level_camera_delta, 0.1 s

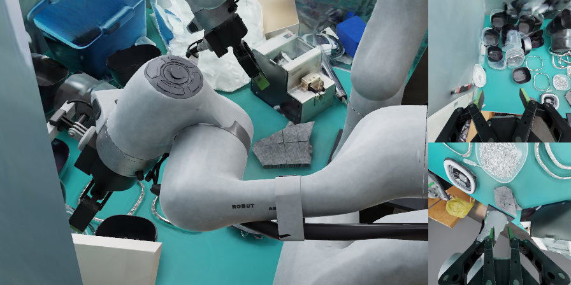R 108 1032 1254, 54 78 -30, -3 38 93, 35. L -193 834 712, -44 88 17, 35 -1 94, 88. Camera 1222, 0 70 71, 100 0 0

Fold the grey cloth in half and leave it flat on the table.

done
